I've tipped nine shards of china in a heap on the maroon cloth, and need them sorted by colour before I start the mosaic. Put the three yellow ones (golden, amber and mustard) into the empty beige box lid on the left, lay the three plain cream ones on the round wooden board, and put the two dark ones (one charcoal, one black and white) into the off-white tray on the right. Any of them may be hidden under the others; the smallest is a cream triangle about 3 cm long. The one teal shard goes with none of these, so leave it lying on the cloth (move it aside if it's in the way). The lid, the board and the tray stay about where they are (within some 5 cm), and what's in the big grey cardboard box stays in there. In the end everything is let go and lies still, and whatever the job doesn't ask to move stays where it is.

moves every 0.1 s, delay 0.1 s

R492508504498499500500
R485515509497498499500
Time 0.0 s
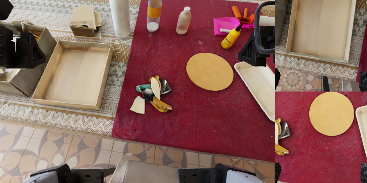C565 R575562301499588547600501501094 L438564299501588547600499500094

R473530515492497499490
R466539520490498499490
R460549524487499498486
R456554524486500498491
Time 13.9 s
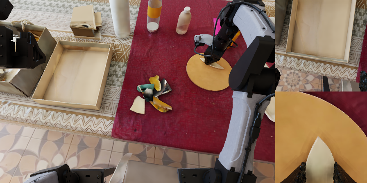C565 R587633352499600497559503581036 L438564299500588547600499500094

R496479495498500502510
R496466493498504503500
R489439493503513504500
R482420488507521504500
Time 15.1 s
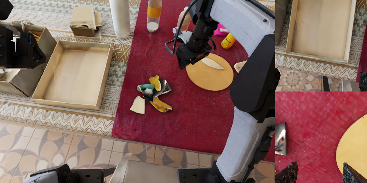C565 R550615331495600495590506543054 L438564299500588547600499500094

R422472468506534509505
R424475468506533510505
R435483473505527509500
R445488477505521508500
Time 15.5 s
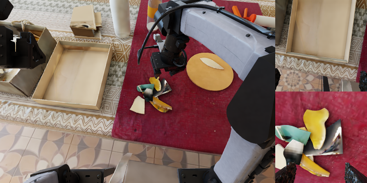C565 R525614318493600497598507518059 L438564299500588547600499500094

R461490485504514507500
R473490489504510506500
R486491497503507504500
R494496501502505501500
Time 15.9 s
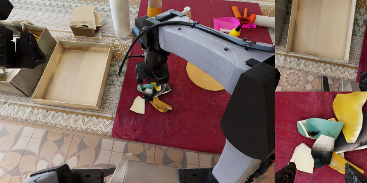C565 R514618311493600496600507506059 L438564299500588547600499500094

R497492503503503501500
R497492503503501502500
R497492502
R497492501
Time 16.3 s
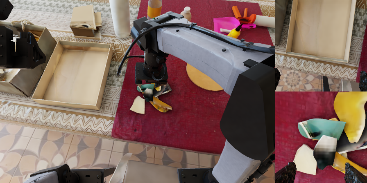C565 R514618312492600497600508502059 L438564299500588547600499500094

R497491501
R497490501
R497490501
R497490501
R497490501
R497490501
R497490501
R497490501
R497490501
R497490501
R498491502
R498491502
R499491502
R499492502
R499492502
R498492502
R499492502
R499492502
R499492502
R499492502
R499492502
R499493502
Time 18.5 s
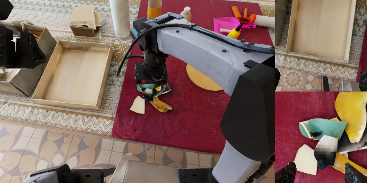C565 R513618311492600497600508503059 L438564299500588547600499500094

R499495502
R500497501
hold
hold
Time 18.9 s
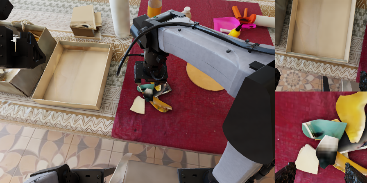C565 R513616312491600499600509503059 L438564299500588547600499500094

hold
R499505501502500501500
R497510503505501503500
R498518500505501503500
R500526496503501502500
R501531495
R500533495500501500500
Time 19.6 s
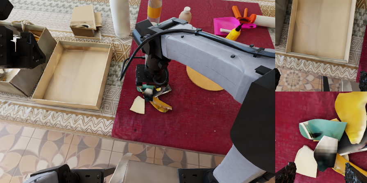C565 R514620311490599502599510502059 L438564299500588547600499500094

R500528496499501500500
R499524498
R500524496498500499500
R502526493496500498500
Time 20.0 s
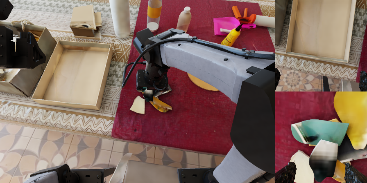C565 R514625310489599502599511502059 L438564299500588547600499500094

R503525493495500498500
R503525493495500497500
R503525493495500497500
R503524493495500497500
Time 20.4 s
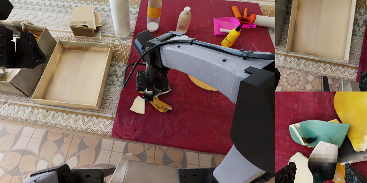C565 R514626310489599503599511502059 L438564299500588547600499500094

R503524492495500497500
R503524492495500497500
R503524492495500497500
R503523493495500497500
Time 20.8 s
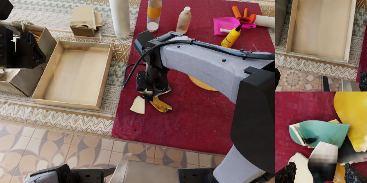C565 R514626310489599503599511502059 L438564299500588547600499500094

R503523493495500497500
R503523493495500497500
R503523493495500497500
R503523493495500497500
R503523493495500497500
R502521493495500497500
R501514495496500498500
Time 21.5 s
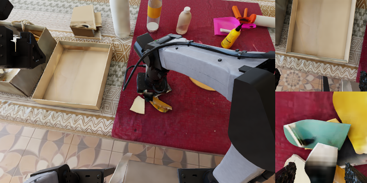C565 R515630309491600500600509502059 L438564299500588547600499500094

R500506498
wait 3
R500502500
R500504500
R500504500500500500495
R500503500500500500495
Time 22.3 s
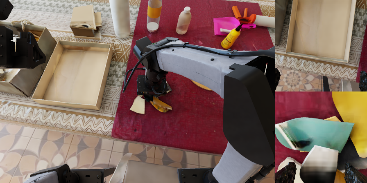C565 R515632308492600498600508502058 L438564299500588547600499500094

R501503500500500500494
R501503499499500500494
R501503499499500500494
R501503498499500500494
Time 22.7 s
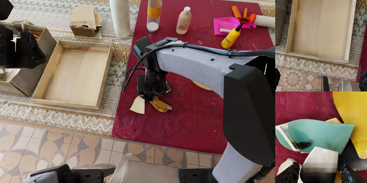C565 R515632308492600499600509502050 L438564299500588547600499500094

R501503498499500500494
R501503498499500500494
R501502498499500500494
R501502498499500500494
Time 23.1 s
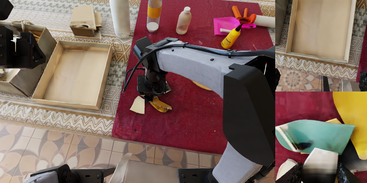C565 R515632308491600499600509502041 L438564299500588547600499500094

R501502498499500500494
R501502499499500500494
R501502499499500500495
R501502499499500500495
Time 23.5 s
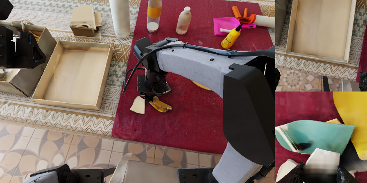C565 R515632308491600499600509502038 L438564299500588547600499500094

R501502499499500500507
R501502499
R501502499
R501502499
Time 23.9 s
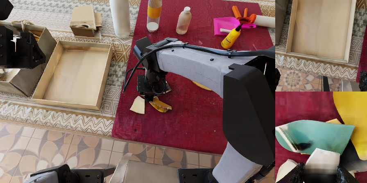C565 R515632308491600499600509502038 L438564299500588547600499500094

R501502499
hold
hold
hold
R501501499
hold
R500501499
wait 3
R501490497498500499500
R502479495497500498500
R503461498499500499500
R504444502501500500500
R519441505
R534442503
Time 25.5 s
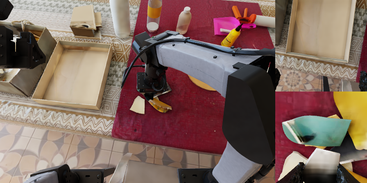C565 R514627309492600497600508501038 L438564299500588547600499500094

R560450499501498501500
R574455497501496501500
R580461501503493502500
R581468501503491502500
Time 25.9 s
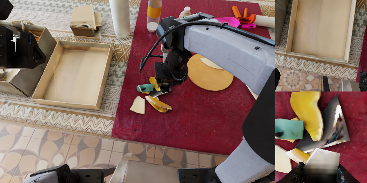C565 R533618313491600496600509497038 L438564299500588547600499500094

R580480504501489501500
R578488507499488501500
R578488509500487501500
R578488512500486501500
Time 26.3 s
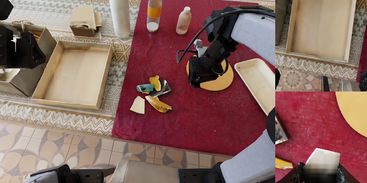C565 R561616316489599496599511498038 L438564299500588547600499500094

R579488510500486500500
R579486509500487500500
R579486508500487499500
R579487507499487499500
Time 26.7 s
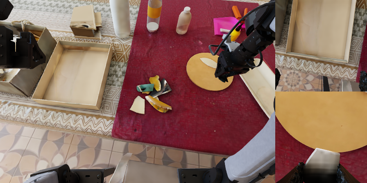C565 R588616323488599497599513503038 L438564299500588547600499500094

R578487505498488499500
R578487503497488500500
R571493501499489498500
R564499498501490496500
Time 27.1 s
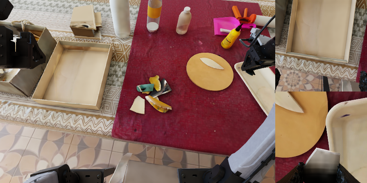C565 R616617331488599501599512509038 L438564299500588547600499500094

R542513492498491498500
R528523494496492499500
R513526495494494501500
R506523497495495501500
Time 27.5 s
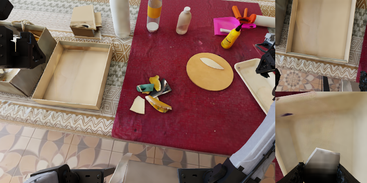C565 R633625332490599501599510513038 L438564299500588547600499500094

R507505500500496497500
R510489505504497494500
R508485505505498493500
R508483504505498494500
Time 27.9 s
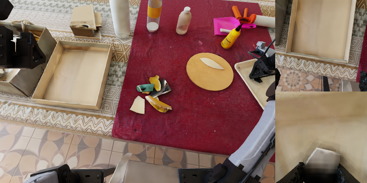C565 R633634331487599497598514515038 L438564299500588547600499500094

R504494502502498495500
R502504503500497497500
R502503502500497497500
R503502501499498497500
